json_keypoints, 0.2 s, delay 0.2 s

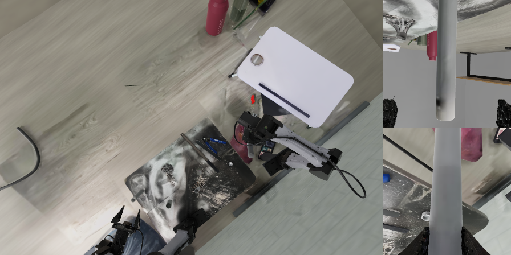R 215 -182 418, -24 13 -96, -75 -66 9, 25. L 258 488 408, 60 -67 -45, 74 67 -1, 78. Camera 374 56 1330, 6 -4 -100, -56 -83 0
{"right": {"points": [243.9, -198.4, 533.1, 232.2, -167.6, 415.5, 198.5, -197.3, 419.7]}, "left": {"points": [186.7, 567.6, 461.6, 294.7, 520.7, 407.2, 221.8, 454.8, 408.2]}}

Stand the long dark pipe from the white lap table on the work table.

{"right": {"points": [150.9, -126.3, 538.0, 96.1, -76.0, 443.4, 83.1, -91.1, 444.9]}, "left": {"points": [186.5, 567.6, 461.4, 294.5, 520.8, 406.9, 221.6, 454.8, 407.9]}}
